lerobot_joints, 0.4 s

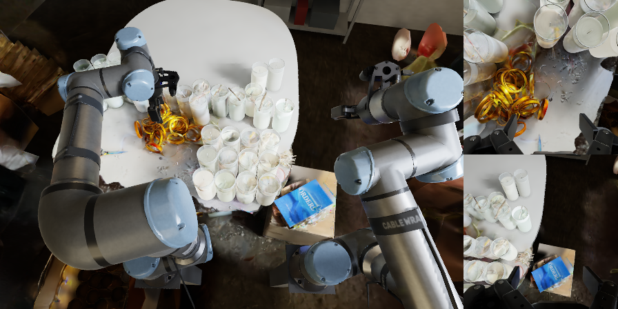R joints -72 -52 -112 -77 82 16, 370 -332 429, 49 1 -87, 0 -100 -1, 88. L joints -74 -87 -99 -83 90 100, 487 282 285, 0 0 -100, -99 -11 0, 87. Camera -88 -9 1011, 49 3 -87, 3 -100 -2
{"right_j1.pos": -71.5, "right_j2.pos": -52.4, "right_j3.pos": -112.2, "right_j4.pos": -77.1, "right_j5.pos": 81.8, "right_j6.pos": 16.4, "right_grip.pos": 100, "left_j1.pos": -73.6, "left_j2.pos": -87.0, "left_j3.pos": -99.4, "left_j4.pos": -83.4, "left_j5.pos": 90.1, "left_j6.pos": 100.0, "left_grip.pos": 99}

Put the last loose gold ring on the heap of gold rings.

{"done": true}
